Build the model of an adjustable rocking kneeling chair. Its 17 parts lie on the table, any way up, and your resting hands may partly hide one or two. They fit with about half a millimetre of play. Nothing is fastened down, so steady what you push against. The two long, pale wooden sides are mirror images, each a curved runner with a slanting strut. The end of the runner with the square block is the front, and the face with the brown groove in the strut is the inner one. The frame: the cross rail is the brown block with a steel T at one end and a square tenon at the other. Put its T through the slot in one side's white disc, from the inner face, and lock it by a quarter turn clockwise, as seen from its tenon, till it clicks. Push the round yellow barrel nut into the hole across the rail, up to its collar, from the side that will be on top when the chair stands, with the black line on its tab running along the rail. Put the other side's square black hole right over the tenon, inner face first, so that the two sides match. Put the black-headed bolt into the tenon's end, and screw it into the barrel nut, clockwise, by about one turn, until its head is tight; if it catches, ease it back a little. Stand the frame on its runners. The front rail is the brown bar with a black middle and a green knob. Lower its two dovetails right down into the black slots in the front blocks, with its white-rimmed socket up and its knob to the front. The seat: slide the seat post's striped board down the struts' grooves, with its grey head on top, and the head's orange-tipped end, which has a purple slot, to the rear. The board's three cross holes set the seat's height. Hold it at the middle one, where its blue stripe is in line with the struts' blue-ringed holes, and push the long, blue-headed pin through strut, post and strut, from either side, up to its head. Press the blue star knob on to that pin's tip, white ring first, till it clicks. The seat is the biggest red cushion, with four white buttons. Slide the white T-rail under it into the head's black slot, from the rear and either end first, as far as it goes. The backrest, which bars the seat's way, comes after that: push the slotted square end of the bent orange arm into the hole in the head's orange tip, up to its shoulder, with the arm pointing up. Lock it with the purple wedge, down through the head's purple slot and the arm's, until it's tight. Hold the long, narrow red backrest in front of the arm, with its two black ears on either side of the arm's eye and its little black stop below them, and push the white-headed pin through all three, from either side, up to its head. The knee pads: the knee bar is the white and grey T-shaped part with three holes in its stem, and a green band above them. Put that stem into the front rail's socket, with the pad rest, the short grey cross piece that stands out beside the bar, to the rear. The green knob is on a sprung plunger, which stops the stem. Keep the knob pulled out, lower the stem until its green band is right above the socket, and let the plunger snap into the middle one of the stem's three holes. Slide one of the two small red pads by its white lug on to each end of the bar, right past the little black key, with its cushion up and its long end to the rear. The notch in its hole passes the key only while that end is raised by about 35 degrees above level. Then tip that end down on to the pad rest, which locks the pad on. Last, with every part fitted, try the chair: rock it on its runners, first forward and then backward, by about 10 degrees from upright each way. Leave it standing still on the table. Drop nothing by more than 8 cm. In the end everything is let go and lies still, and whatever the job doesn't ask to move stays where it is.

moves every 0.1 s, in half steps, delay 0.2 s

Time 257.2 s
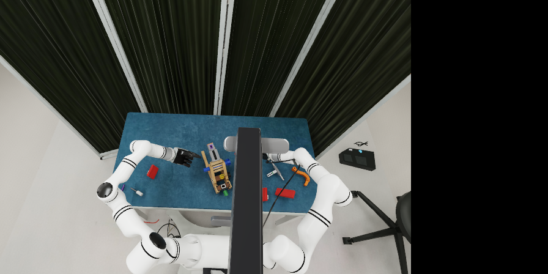C561 R554767361408524467489562577023e610682296 L495754358598488485517592535036e413708298

R473470477485502517490e504502498 L489510473495486480500
R465466472477504523490 L486516457493484472500
R456470462475502525490 L477530441489484471500e474580407
R461482470477502523490 L475532443493484472500e485580403
R469490475481502517490 L480530451495488478500
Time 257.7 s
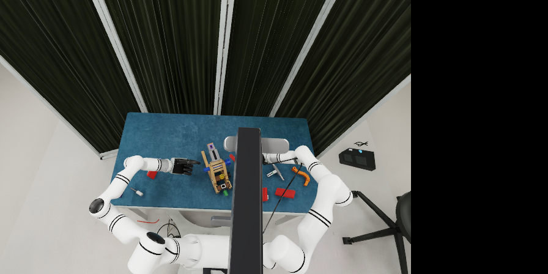C561 R545758353406500467477573565023e610683296 L492757348594466499532589532036e407719283

R469494475481502517490 L480530451493486478500
R469498473481504519490 L479530445493486474500
R471502473481502519490 L481532447493488476500
R469502473481502519490 L481532447493488476500
R465502474479504521490 L481532443493486474500
